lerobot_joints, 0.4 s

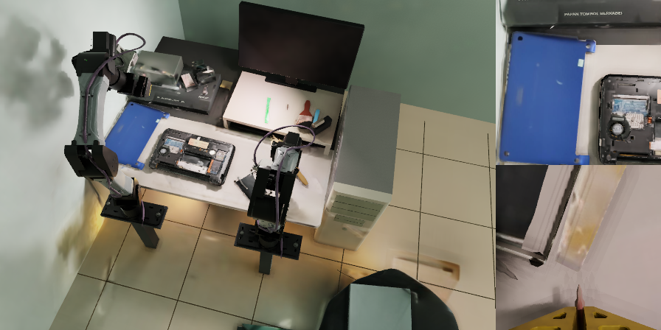R joints -3 73 35 -49 -2 -74, 184 -234 29, 5 4 -100, 95 -32 3, 3. L joints 13 77 97 -83 6 11, 275 276 306, 47 -1 -88, 1 -100 1, 94. Camera -473 -274 1284, 49 12 -86, 23 -97 0
{"right_j1.pos": -3.0, "right_j2.pos": 73.0, "right_j3.pos": 35.2, "right_j4.pos": -49.5, "right_j5.pos": -2.4, "right_j6.pos": -74.5, "right_grip.pos": 3, "left_j1.pos": 12.9, "left_j2.pos": 76.8, "left_j3.pos": 97.3, "left_j4.pos": -83.1, "left_j5.pos": 6.4, "left_j6.pos": 11.0, "left_grip.pos": 100}

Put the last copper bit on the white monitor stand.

{"right_j1.pos": -1.9, "right_j2.pos": 72.4, "right_j3.pos": 49.8, "right_j4.pos": -65.5, "right_j5.pos": -1.8, "right_j6.pos": -64.2, "right_grip.pos": 0, "left_j1.pos": 12.9, "left_j2.pos": 76.8, "left_j3.pos": 97.3, "left_j4.pos": -83.1, "left_j5.pos": 6.4, "left_j6.pos": 11.0, "left_grip.pos": 100}
